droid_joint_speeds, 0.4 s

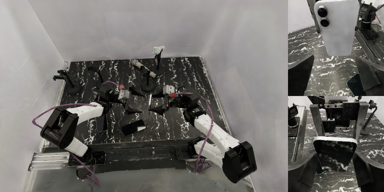R joints 21 55 31 22 -59 -8, 210 -69 251, 17 99 -4, 98 -16 12, 71. L joints -31 90 43 43 71 13, 235 -17 206, -21 -98 -2, -96 21 -18, 90. Camera -173 -9 928, 53 -3 -85, -5 -100 0

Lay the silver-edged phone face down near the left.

[-0.02, -0.01, -0.02, 0.02, -0.04, 0.03, 0.67, 0.01, -0.01, -0.02, 0.03, 0.03, 0.00, 0.00]
